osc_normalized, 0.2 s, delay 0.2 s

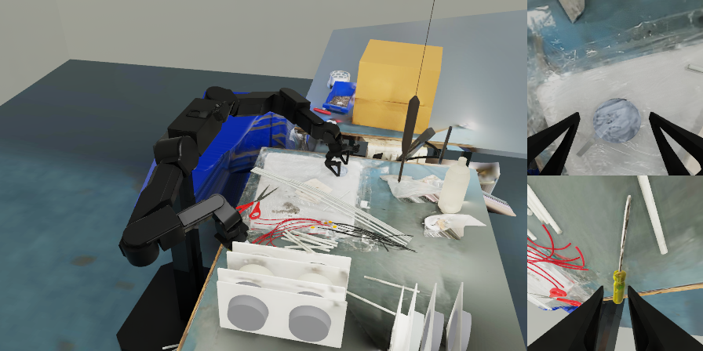R 362 -317 44, 2 31 -95, -51 -82 -28, 34. L 638 274 39, 35 -6 -93, -19 -98 -1, 99. Base. Camera 796 -1470 1176, -23 79 -56, 96 28 0

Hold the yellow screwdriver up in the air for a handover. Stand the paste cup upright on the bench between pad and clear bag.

[0.000, 0.000, 0.000, 0.000, 0.000, 0.000, 0.30, -0.001, 0.005, -0.011, 0.001, 0.004, 0.004, -0.98, 0.000, 0.000, 0.000]
